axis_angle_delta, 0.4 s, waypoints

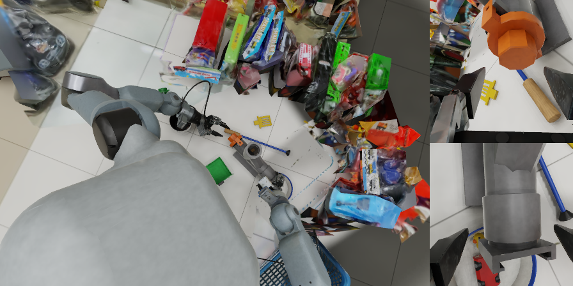R 333 -92 129, 28 39 -88, 90 20 38, 87. L 268 202 131, 56 -70 -44, -69 -10 -72, 60. Camera 109 29 1191, 8 14 -99, 86 -51 0

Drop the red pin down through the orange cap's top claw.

right position: -0.8 -1.2 3.1; rotation: -0.20 -0.97 -0.16 0.2; gripper: 8.7
left position: -1.4 5.2 1.2; rotation: 0.93 0.37 -0.06 11.6; gripper: 6.1
